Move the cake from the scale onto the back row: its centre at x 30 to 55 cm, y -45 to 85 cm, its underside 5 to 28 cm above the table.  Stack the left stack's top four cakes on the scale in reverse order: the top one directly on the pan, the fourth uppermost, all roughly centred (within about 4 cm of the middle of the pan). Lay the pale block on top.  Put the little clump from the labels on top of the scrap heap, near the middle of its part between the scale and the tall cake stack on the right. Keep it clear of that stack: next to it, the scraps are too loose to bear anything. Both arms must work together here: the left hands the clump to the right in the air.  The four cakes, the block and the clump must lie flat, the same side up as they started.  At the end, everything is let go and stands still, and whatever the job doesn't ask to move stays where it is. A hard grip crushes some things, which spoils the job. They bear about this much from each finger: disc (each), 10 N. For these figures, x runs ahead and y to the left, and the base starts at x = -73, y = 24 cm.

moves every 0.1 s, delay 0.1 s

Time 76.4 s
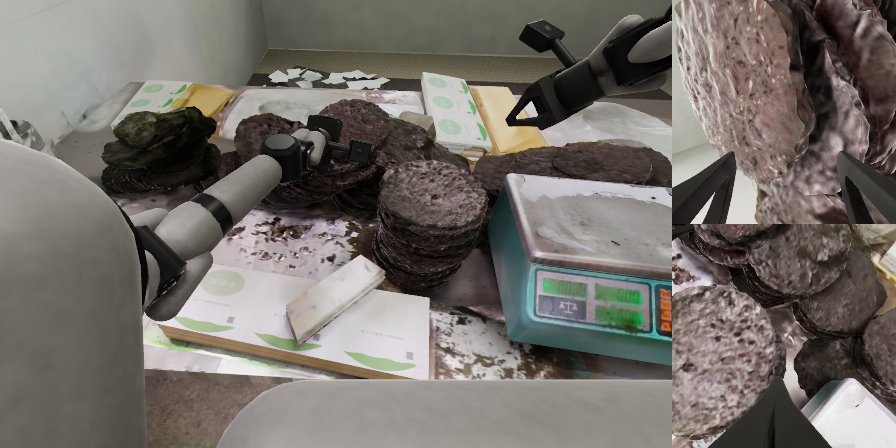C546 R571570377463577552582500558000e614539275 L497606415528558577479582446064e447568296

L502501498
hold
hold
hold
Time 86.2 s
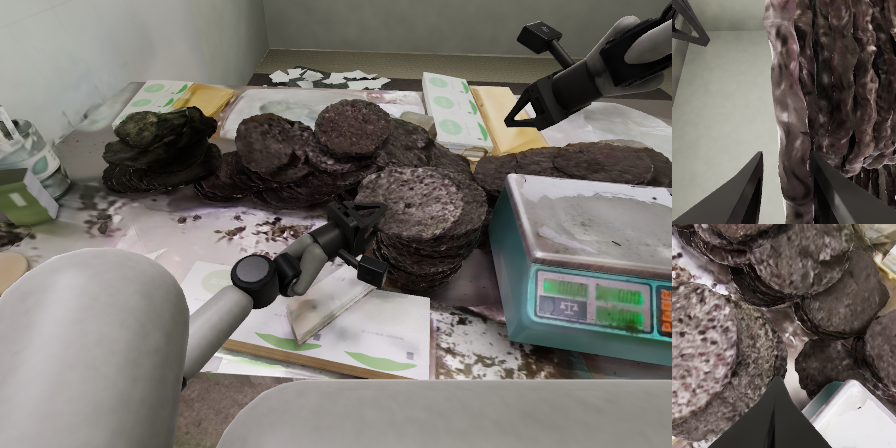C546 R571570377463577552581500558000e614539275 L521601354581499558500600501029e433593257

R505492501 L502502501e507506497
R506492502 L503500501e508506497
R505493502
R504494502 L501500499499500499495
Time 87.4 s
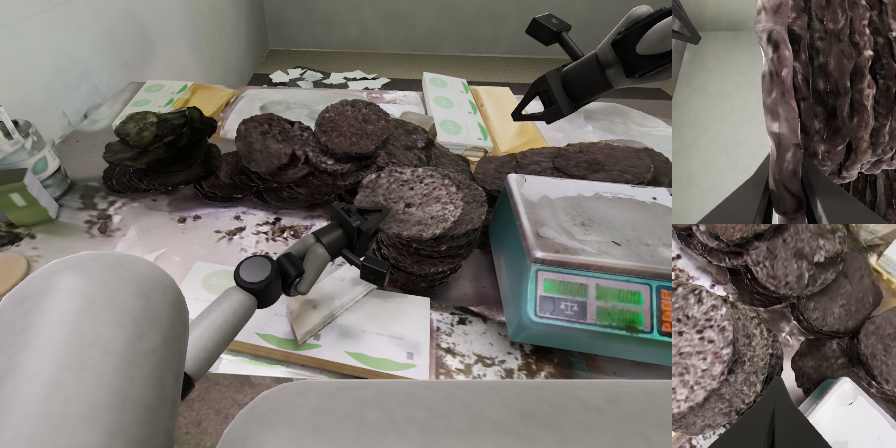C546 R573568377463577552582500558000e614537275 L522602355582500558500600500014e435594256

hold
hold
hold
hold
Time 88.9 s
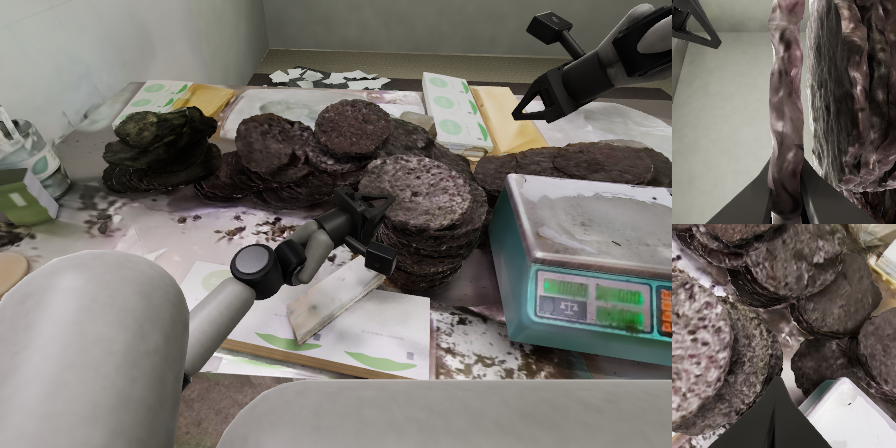C546 R573568377463577552582500558000e614537275 L523592354582500558500600500010e434593257

L529482497e509499513
L532483497501503499500e511500514
L533486500
L538488499501502500500
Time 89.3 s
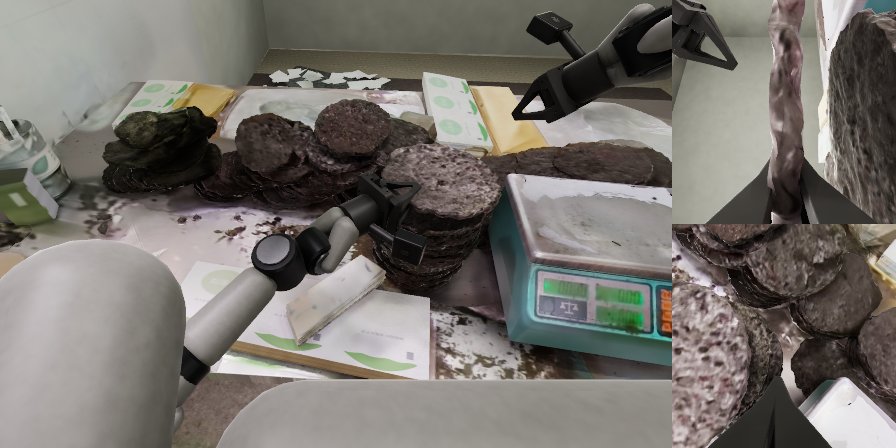C546 R573567377463577552582500558000e614537275 L534586353583500555501600500010e438594261

L526493498
L525492500500501500500
L531493500500501501500
L540491497500503500500
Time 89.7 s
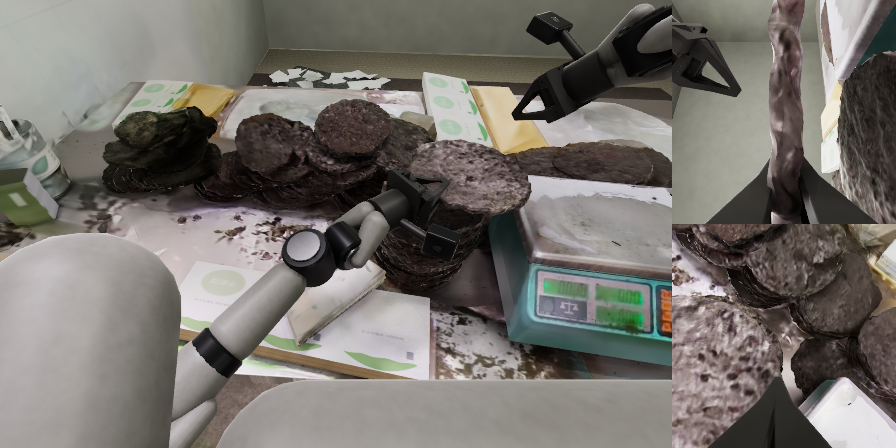C546 R573567377463577552582500558000e614537275 L546584353584500554500600500010e444596265

L526491499e514498513
L525493501e513496513
L532495499501501501500
L540495496501503500500
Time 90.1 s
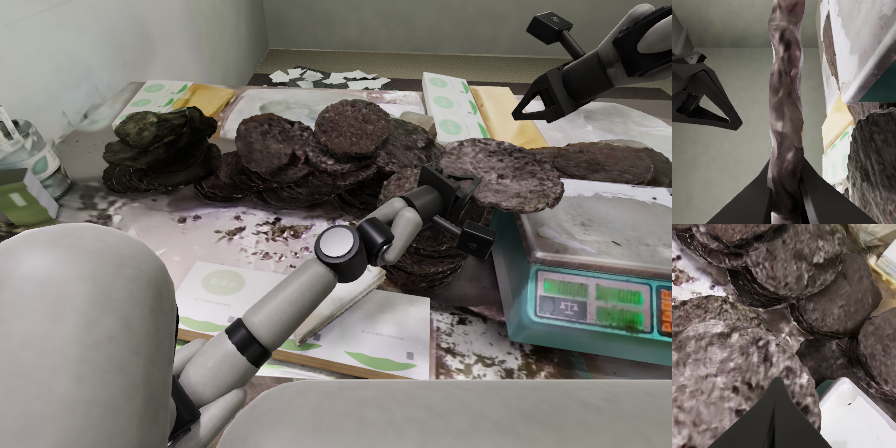C546 R573567377463577552582500558000e614537275 L558582352585500552500600499010e451596270

L527493499
L526495500500501500500
L532498498
L540498495500503500500
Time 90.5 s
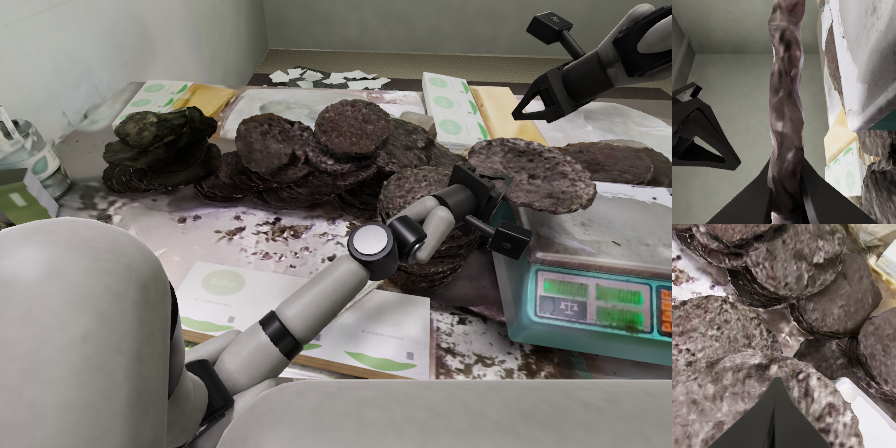C546 R573567377463577552582500558000e614537275 L569582351587500550500600500010e459597274

L528495498e518494512
L527495500
L533495498501501500500
L540496494500503500500
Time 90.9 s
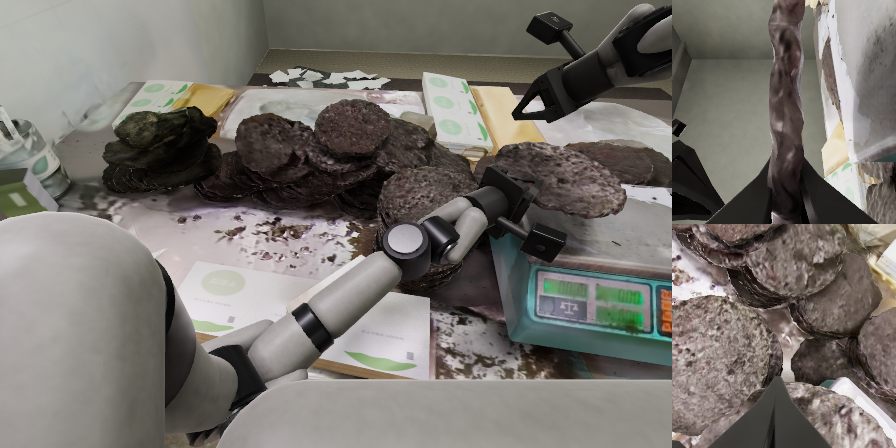C546 R573567377463577552582500558000e614537275 L581583351588502548499600499010e468596277

L528492497
L527493499
L533496498501501500500
L540496494501503500500e529485513
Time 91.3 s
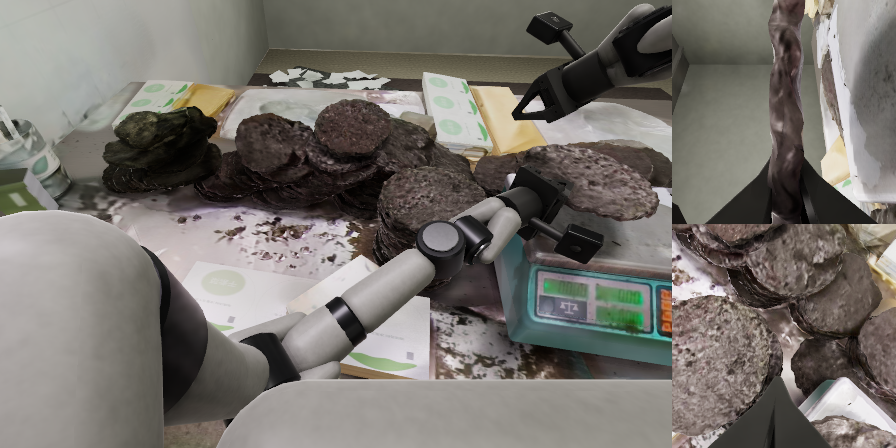C546 R573567377463577552582500558000e614537275 L593584350589503546498600498010e477594280

L528491497502502498500e519487511
L527493498501502499500
L532499498
L536500495500503500500
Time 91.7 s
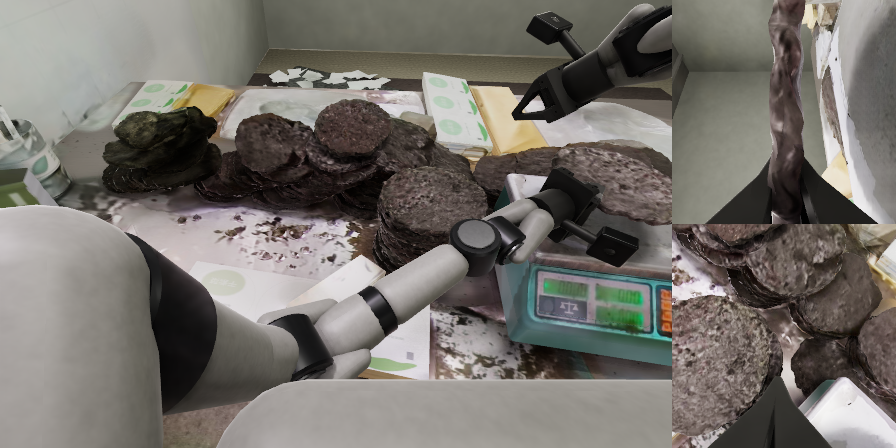C546 R573567377463577552582500558000e614537275 L605584349590503544498600498010e486590284

L524508496498502506500
L511520498495501512500
L505529498494500517500
L504530499493500517500
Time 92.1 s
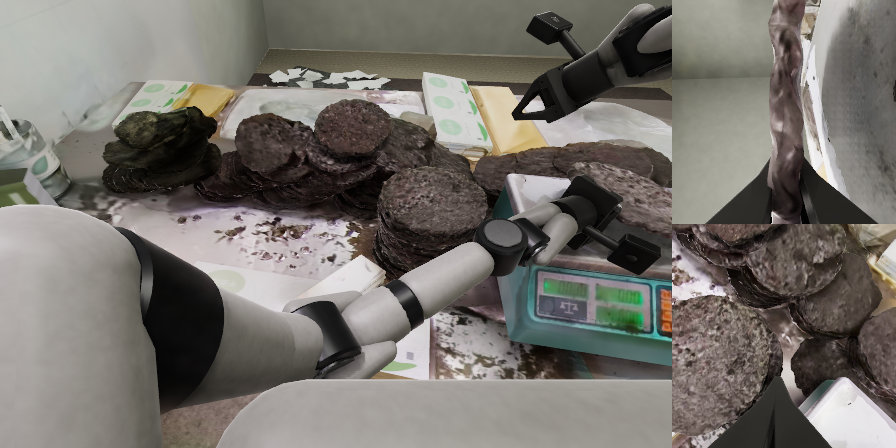C546 R573567377463577552582500558000e614537275 L613591348590515542486599493010e493586286

L506516501493500517523
L508506502492500518523
L508499501492501517532e510478514
L506499500493501516520e510477514
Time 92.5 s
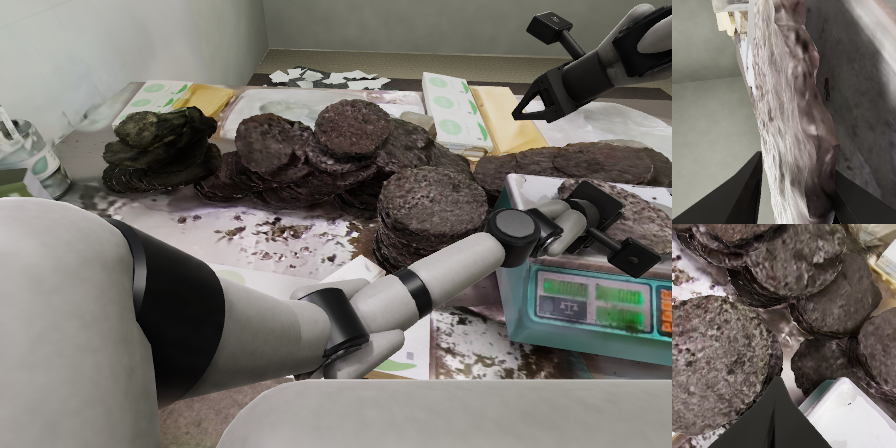C546 R573567377463577552582500558000e614537275 L615599349582542538462591482035e494583288

L489500494496500510511
L475499486499500503500
L475503487
L472509488
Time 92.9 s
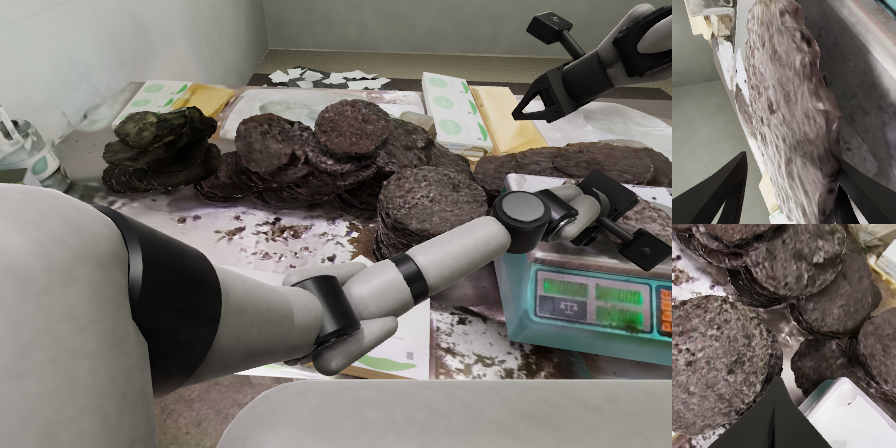C546 R573567377463577552582500558000e614537275 L611597347578551536454586480049e491581291

L470500483
L476495483
L475496484
L472494482
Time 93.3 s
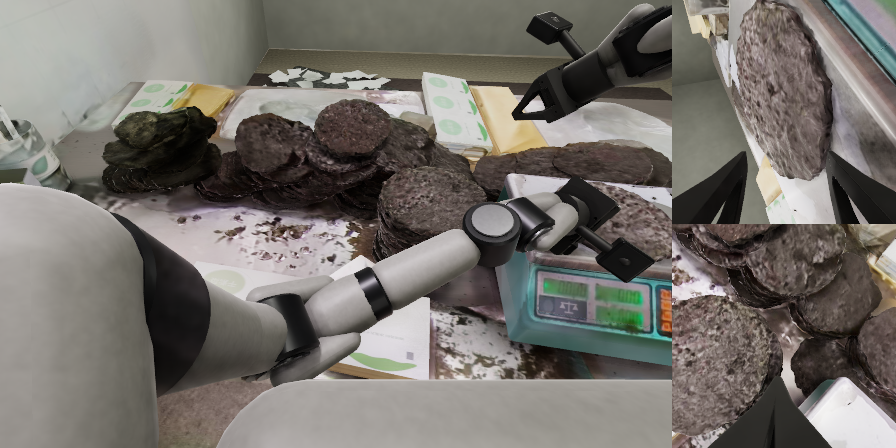C546 R573567377463577552582500558000e614537275 L600596342578551537453586479049e480586288

L471488479e466501497
L480494486e477498499
L475501492501499499500
L468500494502498495500
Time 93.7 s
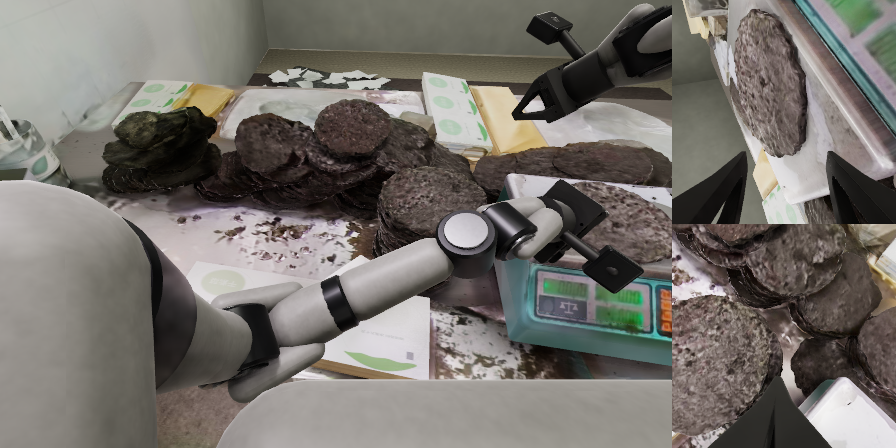C546 R573567377463577552582500558000e614537275 L591592336578551536453586479049e469588286

L462502494503498494500
L461506496502497495495
L461503498503497495495
L461502499503497495500e460494485
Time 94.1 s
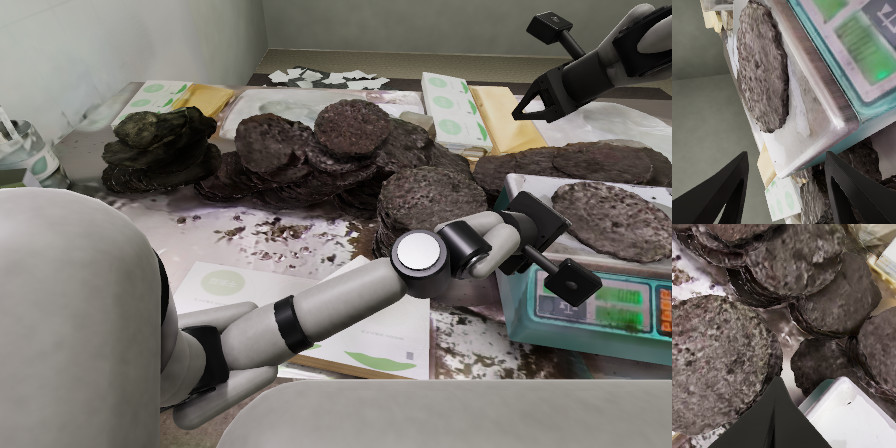C546 R573567377463577552582500558000e614537275 L578592333581544540461590480046e456589280

L472503499502499497500e472492491
R497512506 L472503499502499496500
R494525512 L467499499503498494500
R492535515 L461502496503498494500
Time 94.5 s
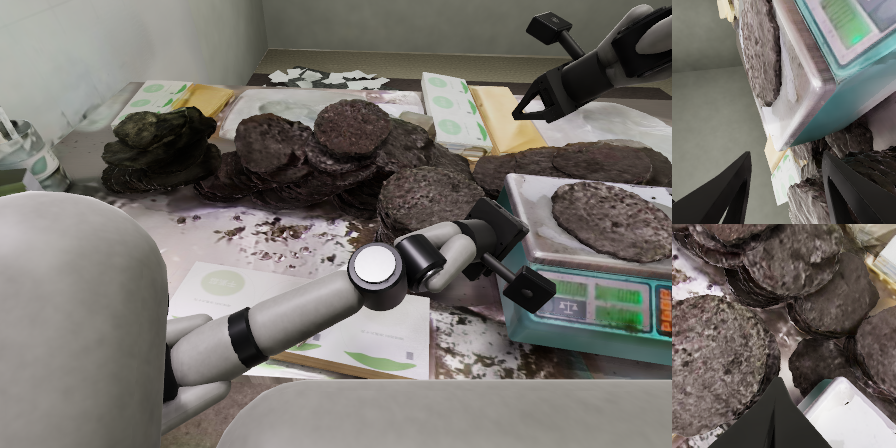C546 R574569379464577553582499558000e613538275 L565592333582536544467593484044e444587275

R493526510 L473506495501499497500
R495521509 L473503496501499497495e475483491
R495524510 L469499496502499494495e471478491
R494529511 L461502497503498495500
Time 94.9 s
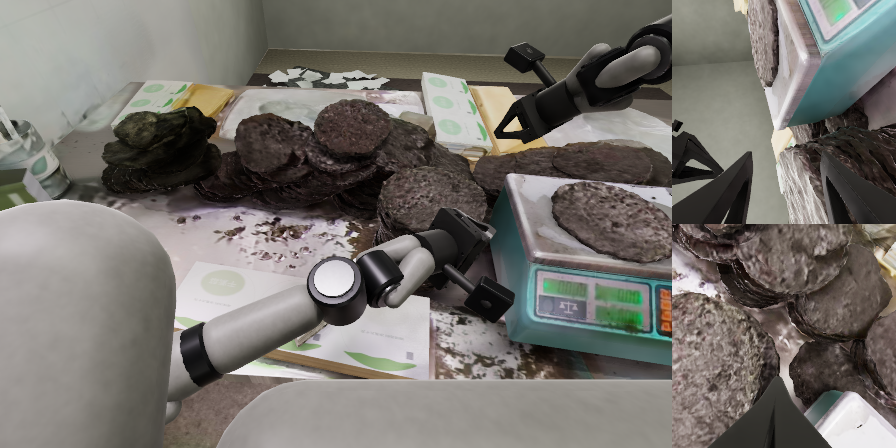C546 R571580383463577552582500558000e611544278 L554593331584529546474596486041e434584269

R495523506 L473503498502498497500
R498519503 L473502500502498496500
R500519502 L469501500502499494500e479476492
R501522502 L461504502503498494500e476469493
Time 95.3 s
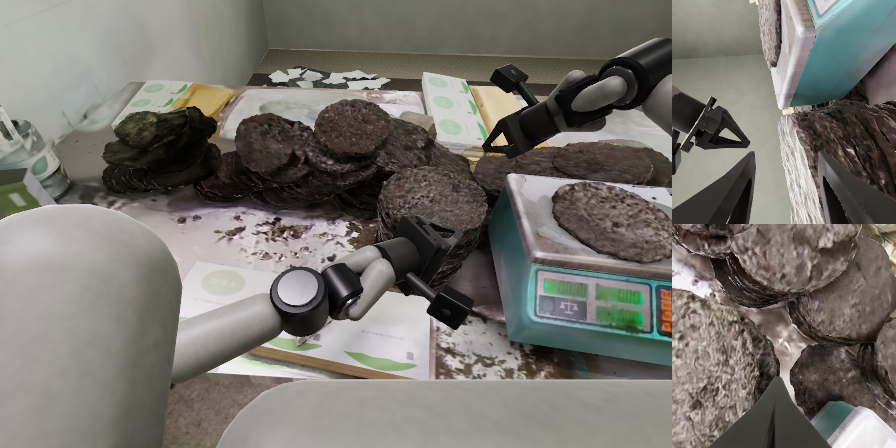C546 R570588385463577552581500558000e609548280 L542594331584522549481598489039e425577265

R500518500 L475503501502499497500
R500508500 L476507503501499498500
L471506506502498496500
R501498502 L468508509503497496500
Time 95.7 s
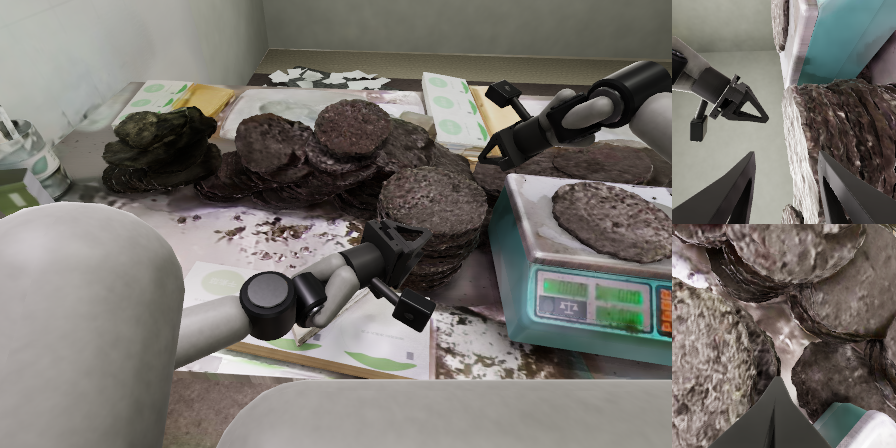C546 R570595385463577551582501558000e609551280 L531594332584514552488599493039e419570263

R501498502 L469511509502498496500
R501499501 L471509511502498495500
L471509513502497497500
L484506506
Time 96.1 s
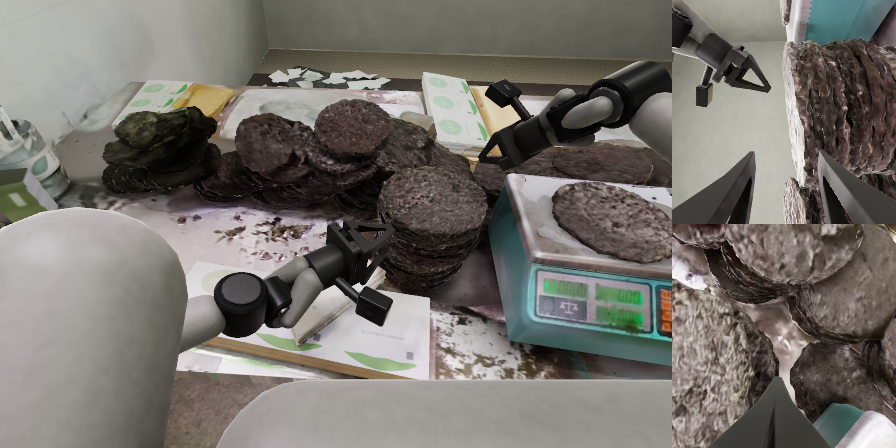C546 R570594385463577552582500558000e609551280 L519598336583507555493600498039e416567261

L488504504500500498500
L487502506501499497500
L485504508501498497500e500509491
L488504505e500512489
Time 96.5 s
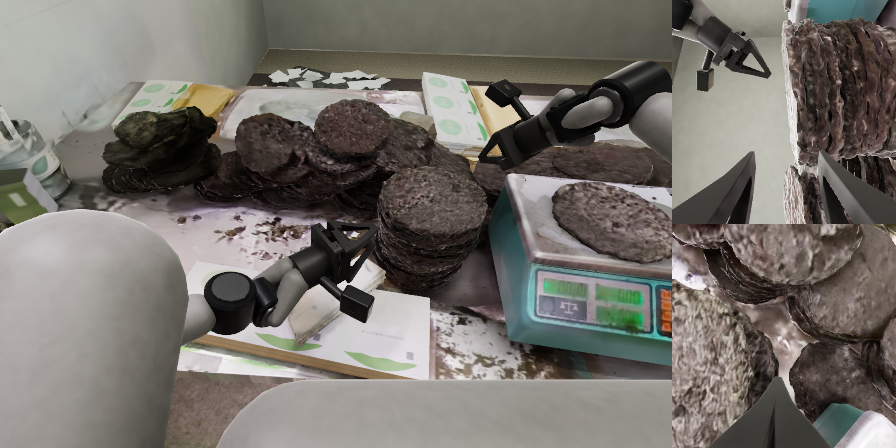C546 R570594385463577552582500558000e609551280 L514599339583504556496600499039e415566260

L491505501500500498500
L495504499
L495501502
L494499503501499499500e502511490
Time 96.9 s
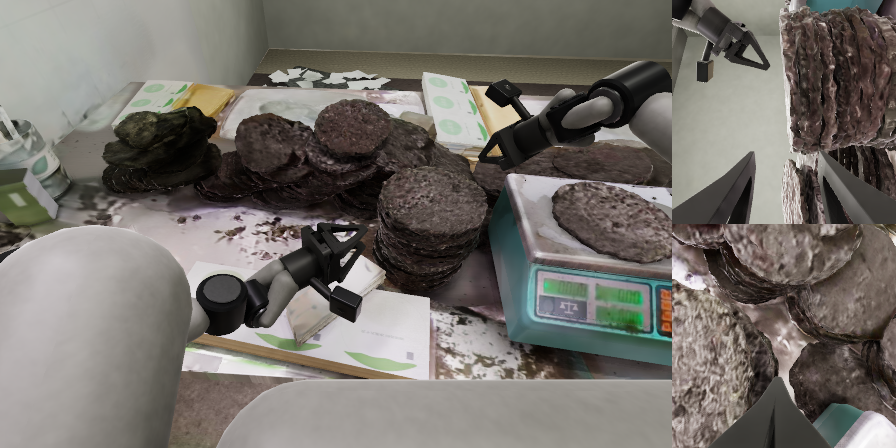C546 R570594385463577552582500558000e609551280 L510601340583502556498600499039e415570258

L494499502e503514488
L497502499
L501503497499501498500
hold
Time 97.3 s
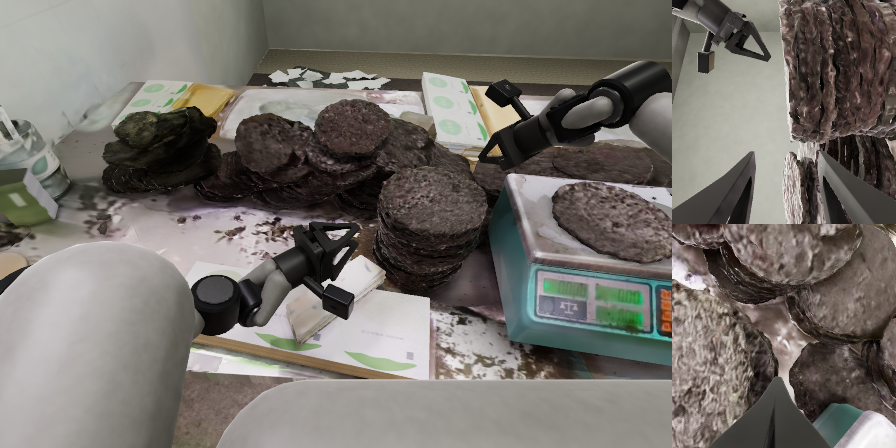C546 R570594385463577552582500558000e609551280 L508602341582501557499600500039e416573255

Le502506496
L499498501e502505495
hold
L503500497
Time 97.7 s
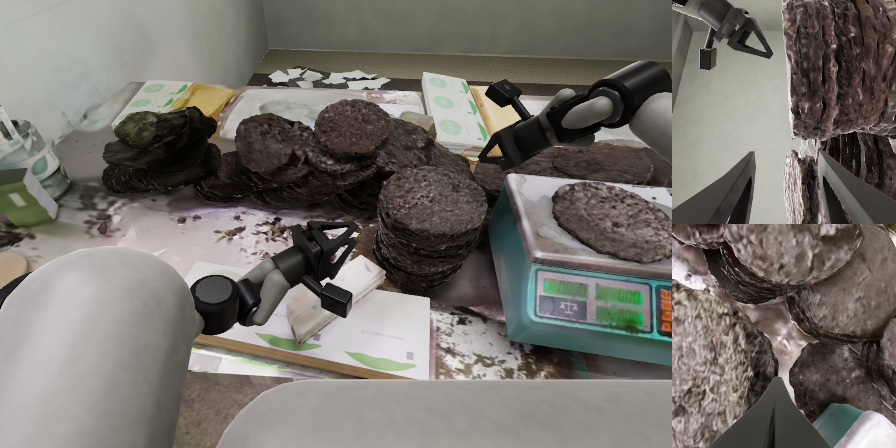C546 R570594385463577552582500558000e609551280 L507602342582499558500600501039e416574254

L502498499
L502498499
L501499499
hold
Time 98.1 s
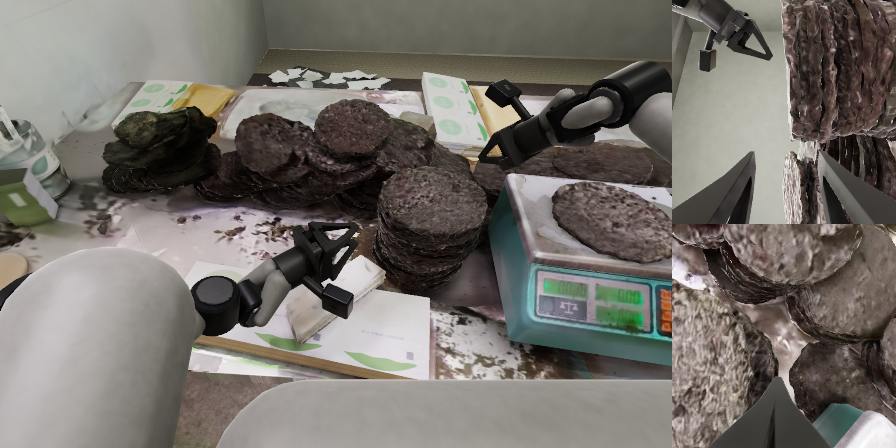C546 R570594385463577552582500558000e609551280 L507602341582500558500600500039e416575254

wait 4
R500507500
R501515500
R501521500
R500524498
R497515498
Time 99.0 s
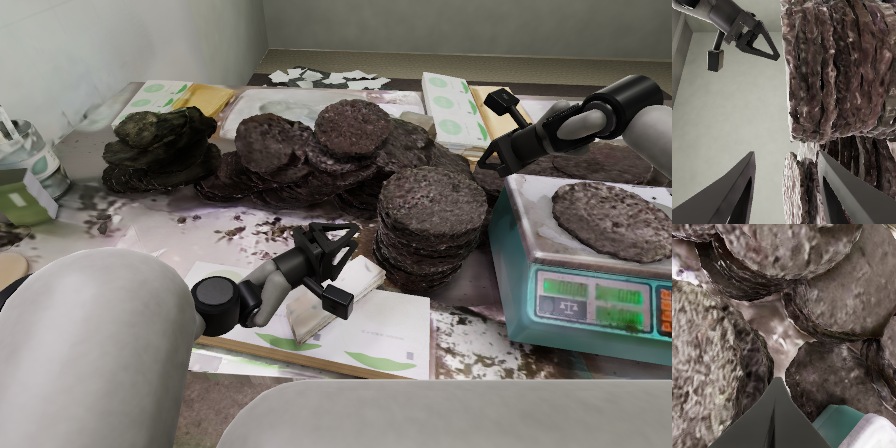C546 R571600386464577553582499557000e609553279 L508602341582500557500600500039e416575254

R496506498
R485501491
R475500485
R468500479
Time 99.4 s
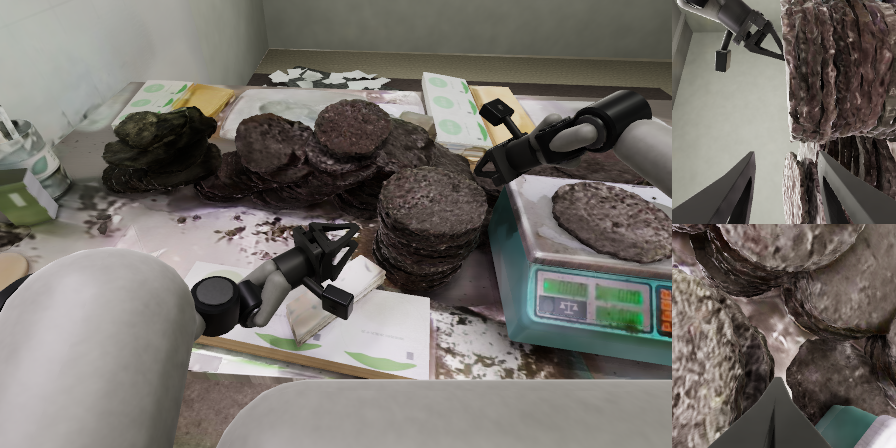C546 R568603384464577554582498557000e608555278 L508602341582500557500600500039e416575254

R473502479
R472502479
R472501480
R482500487
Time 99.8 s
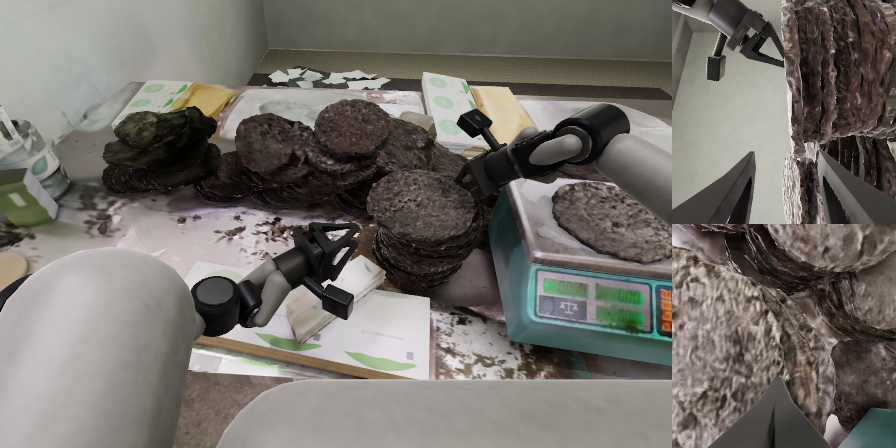C546 R557604376464577553582498557000e608559277 L508602341582500557500600500039e416575254

R489499493
R494498496
R498478498
R502458501
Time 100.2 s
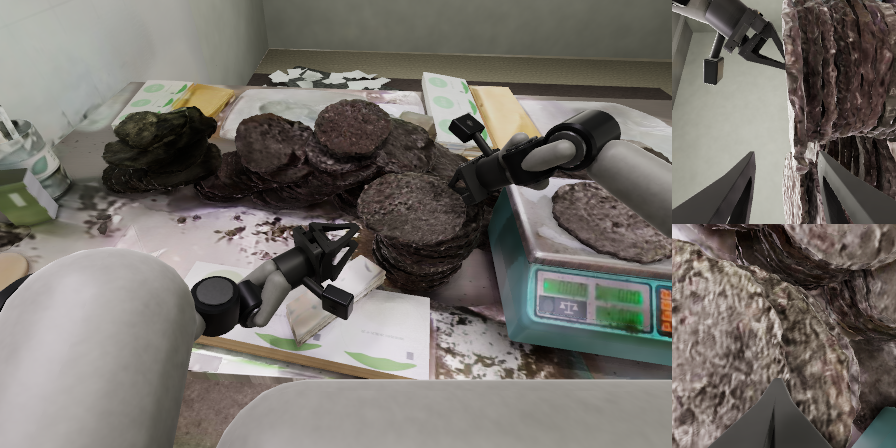C546 R554604374464577553582499557000e608560276 L508602341582500557500600500039e416575254

R502464504
R499481502
R497500496
R497503495
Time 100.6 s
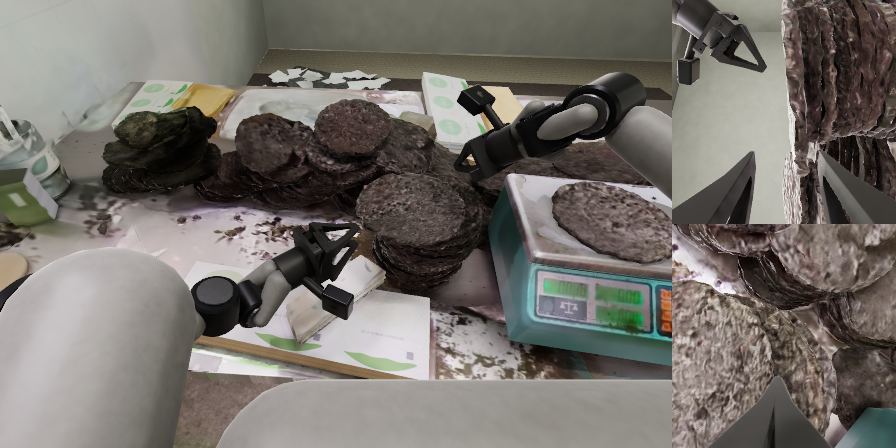C546 R555593376464576554582498557000e608557278 L508602341582500557500600500039e416575254

R497500497
R497499497
R498499497
R498499498
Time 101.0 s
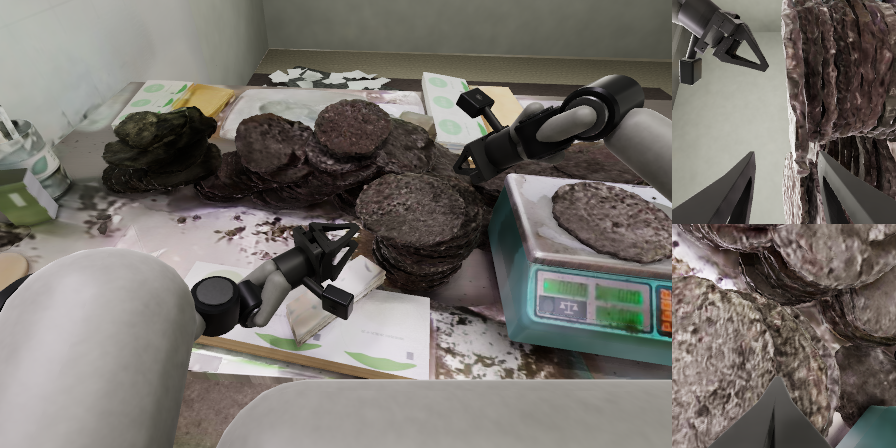C546 R555594375464576554582499557000e609557278 L508602341582500557500600500039e416575254

hold
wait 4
R508486501 L508502507500500500495
R516474502 L516505514500500500495
R523465505 L519508519
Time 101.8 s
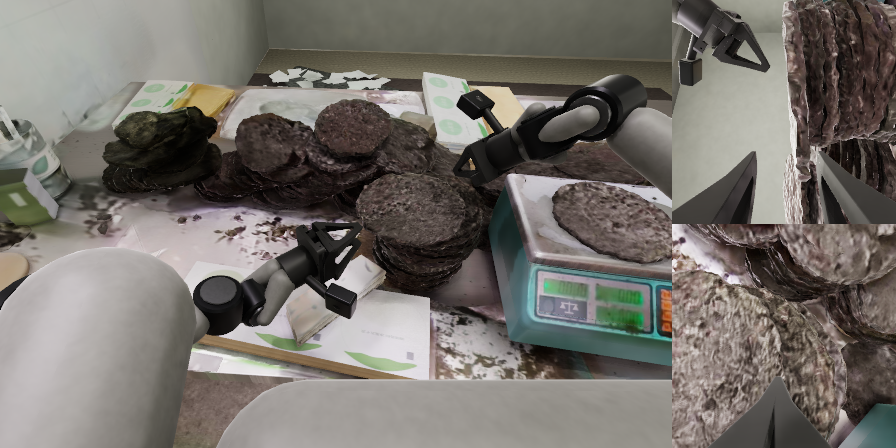C546 R555593374462577551581501558000e609556277 L509602343582499557500600501036e418577254

R517472506 L514504512e519524499
R516475504 L512501508499500500495e517521496
R519472504 L511501508499499500495
R523468505 L514501506
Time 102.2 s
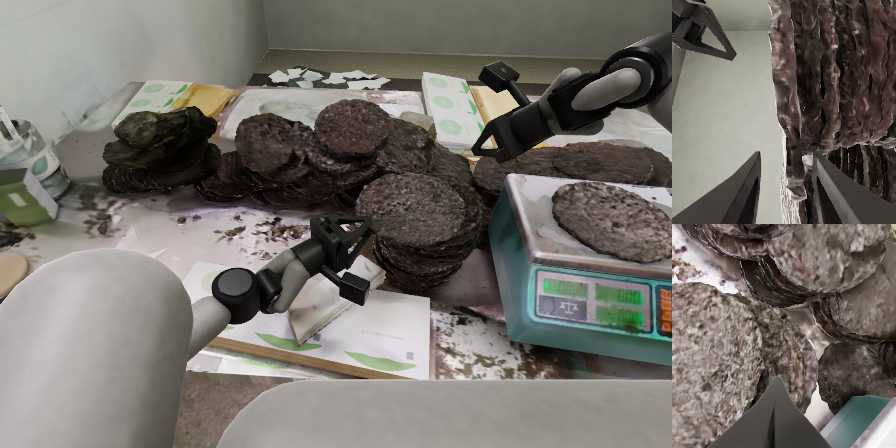C546 R561583375462577551581501559000e612549277 L514603348581500558500600501030e425585255

R518471506 L510502505
R514479504 L508502505e512511499
R512482503 L508502504e513512497
R514482504 L505501505
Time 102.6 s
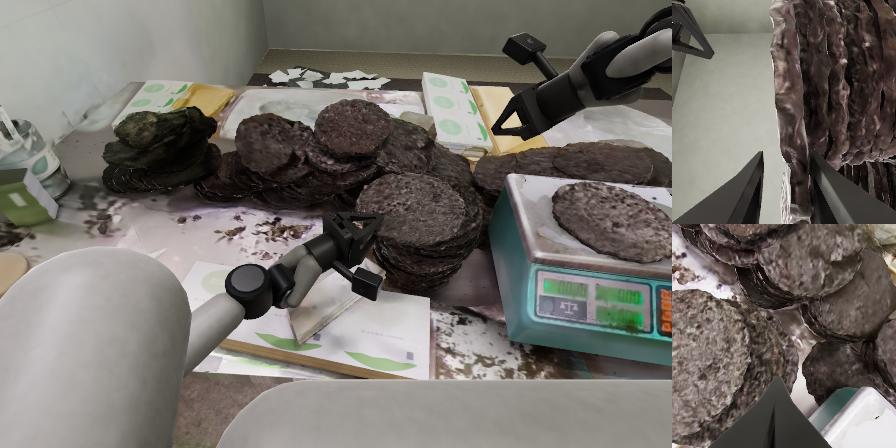C546 R567574376462577551581501559000e613542276 L519603350582499557500600501029e429589256

R511481504 L504503503
R511485504 L503503503
R509489503 L503503502e508506498
R509490503 L503501502e509507497
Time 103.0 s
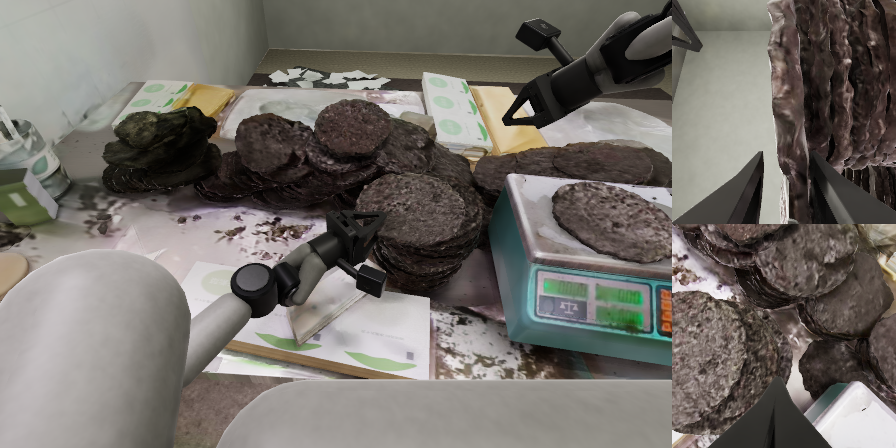C546 R570569376462577551581501559000e613539275 L520603351582499558500600501029e432592256

R508490503 L502501502
R508491503 L503502500
R507491503 L502501501
R507491503 L502502501
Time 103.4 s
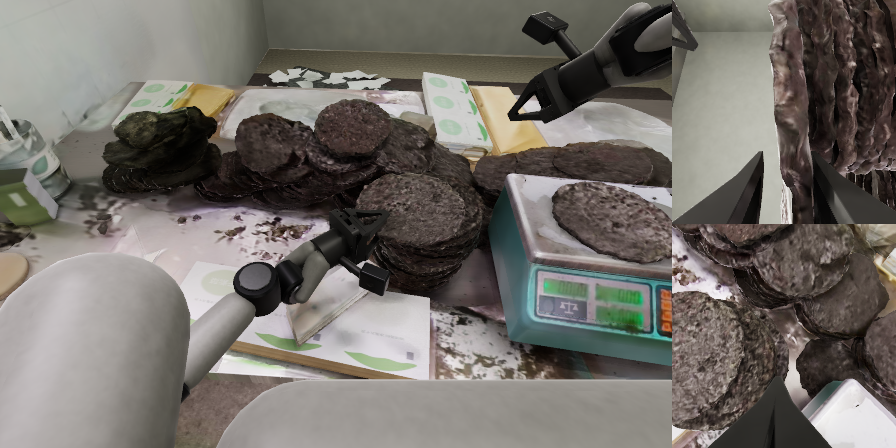C546 R571567376462577551581501559000e614537275 L521603352582499558501600501029e434594255

R507492504 L501503501e507505497
R506494503 L501503501499500500495e506504497
R504496502 L500501501500499500495
R503496502 L500501500500500500495
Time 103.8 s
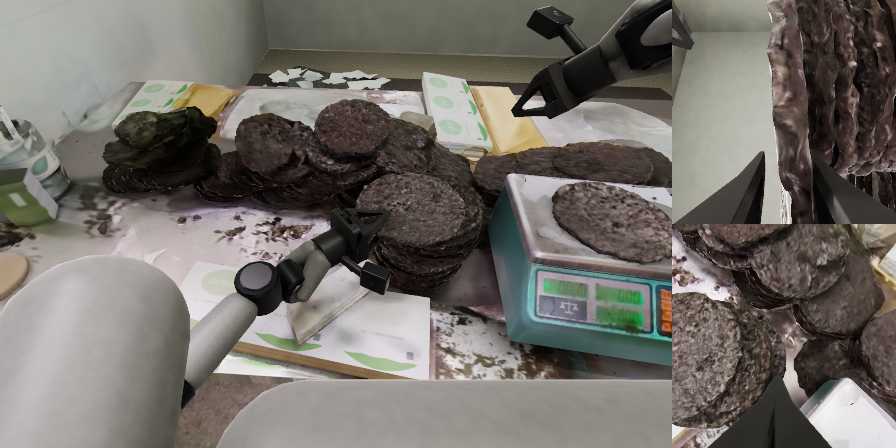C546 R573566377462577551581501559000e614536275 L522603353582499558500600501025e435595255

R503496502 L500501500500500500495
R503496502 L500501500499500499495
R502497502 L500501500499500500495
R501498501 L500500500500500500495
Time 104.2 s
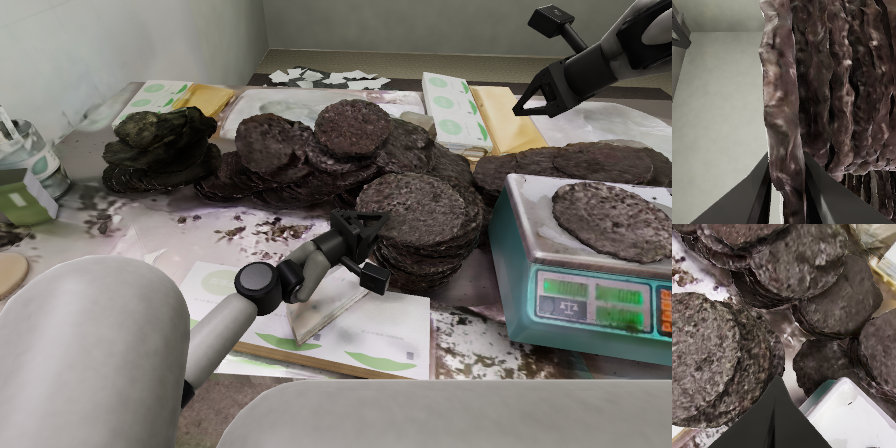C546 R573565377462577552581501558000e614536275 L522604353582500558500600501018e435595255

R500498501 L500499499500500500495
L500500499499500500495
hold
L501498500
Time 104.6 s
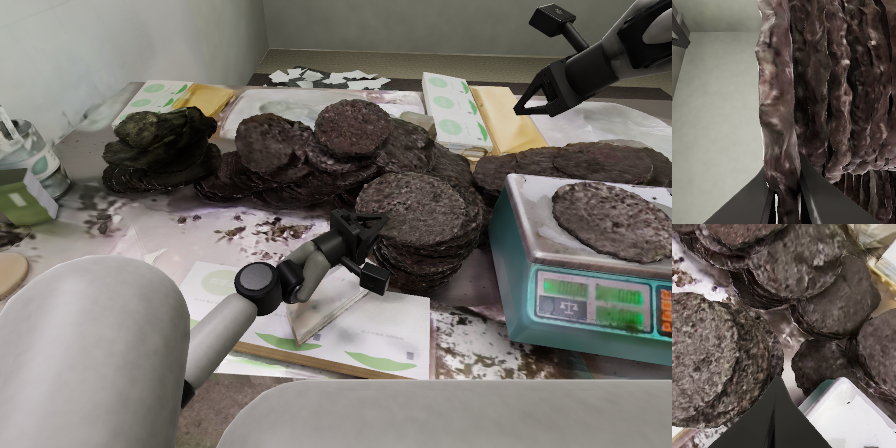C546 R573565377463577552581500558000e614536275 L522604353582500558500600500010e435595255

hold
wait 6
L500484500
L500469500
L501458500
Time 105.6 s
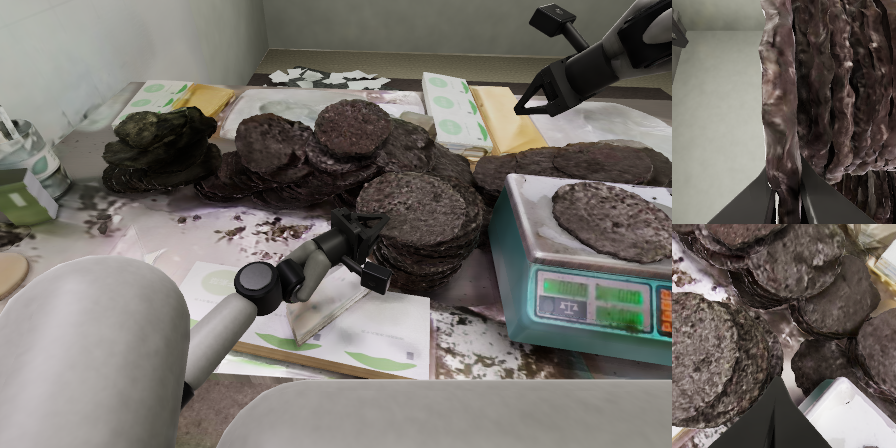C546 R573565377463577552581500558000e614536275 L522602352582501558499600499009e435595255

L498473502
L506476502
L516474500501501500500
L519471499
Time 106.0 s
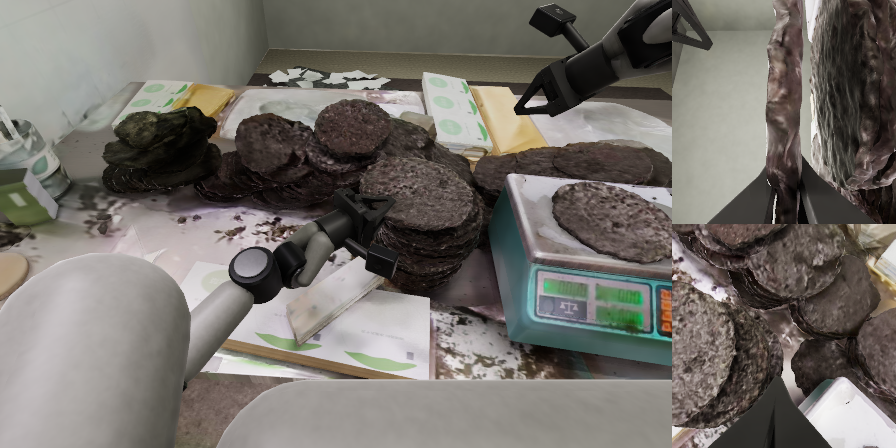C546 R573565377463577552581500558000e614536275 L524592352581502558498600499009e433593256

L526476499501502498500e508498514
L531483500e512500516
L537484498501503499500
L522488502
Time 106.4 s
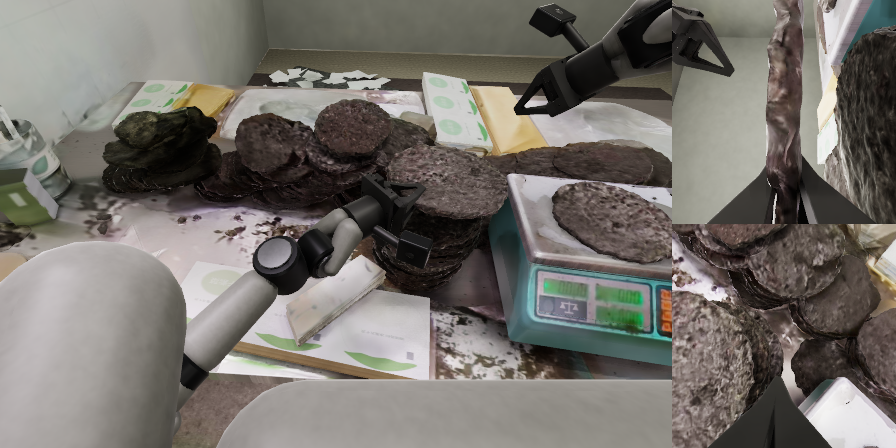C546 R573565377463577552581500558000e614536275 L535585351583500555501600499009e437594260

L523489502
L530490501501501500500
L539487498501503500500
L524488502
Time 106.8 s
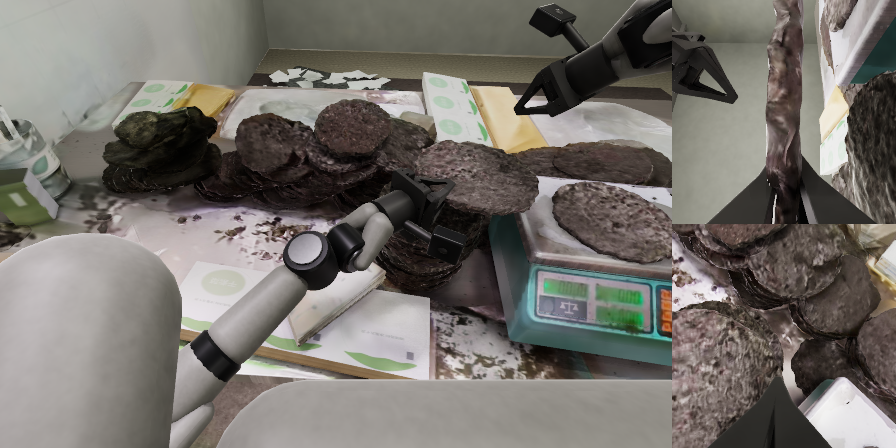C546 R573565377463577552581500558000e614536275 L547582350585500553500600499009e444596264

L524489502501501499500
L531493501
L539492498501502500500e523497519
L526490500e514495516
